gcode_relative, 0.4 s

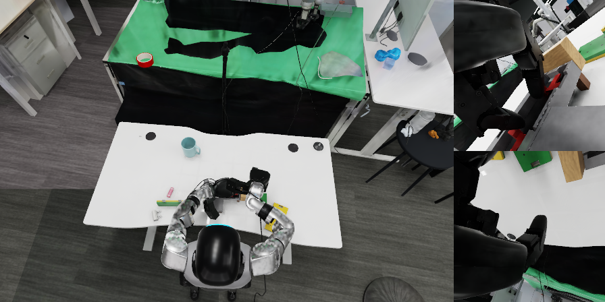R 353 -126 144, 1 4 -100, 100 2 1, 89, tips -15 31 131, -16 135 130, -48 45 63. L 362 -1 48, 54 -2 -84, 1 100 -2, 31, tips 5 -68 132, 6 -103 130, -40 -46 63. Camera -133 -16 1255, 51 1 -86, 5 -100 2

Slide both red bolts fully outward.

T1 G91 G1 X0.0 Y0.0 Z0.0 A0.0 B0.0 C0.0 S95.0
T2 G91 G1 X0.3 Y1.3 Z18.3 A0.1 B0.3 C-0.3 S23.9
T2 M100 (thumb) 0.2 -2.3 -0.5
